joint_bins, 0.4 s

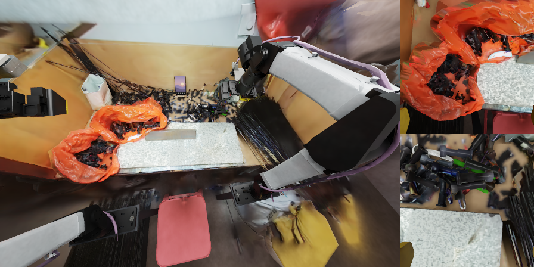R joints 6 95 89 -60 4 8, 389 -261 206, 42 -2 -91, -4 -100 0, 94. L joints 13 77 96 -83 6 11, 274 342 308, 46 0 -89, 1 -100 0, 94. Camera 8 -6 550, 51 -16 -85, -18 -98 8

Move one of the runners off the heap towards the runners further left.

137 156 140 140 134 141 255 128 128 128 128 128 128 255
